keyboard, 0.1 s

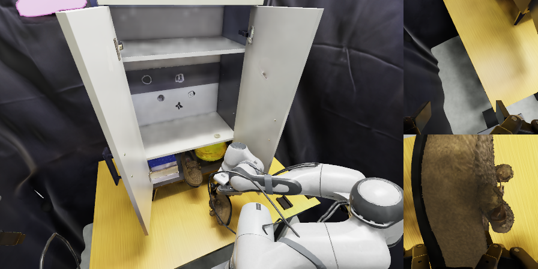R 102 849 561, -17 98 -9, -98 -18 -5, 65. L -541 536 226, -1 93 38, 100 2 -3, 88. Camera 940, 0 60 80, 100 0 0

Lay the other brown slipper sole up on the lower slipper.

R> a1 r2 s5 k1 e2 l1 x39 L> d9 r3 s9 e2
